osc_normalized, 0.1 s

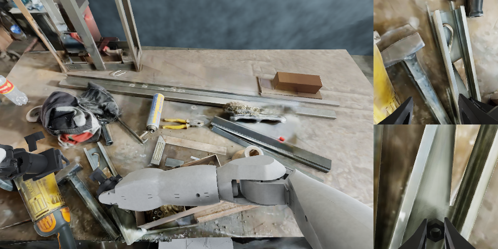R 321 350 36, 18 31 -93, 79 -61 -5, 18. L 375 503 186, 27 -6 -96, 35 -92 16, 50. Base. Head 0 58. Camera 160 61 807, 53 0 -85, 0 -100 0

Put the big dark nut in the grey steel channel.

[0.012, 0.004, -0.008, 0.000, -0.004, -0.001, 1.00, 0.000, 0.000, 0.000, 0.000, 0.000, 0.000, -0.11, 0.000, 0.000, 0.000, 0.000, 0.000]
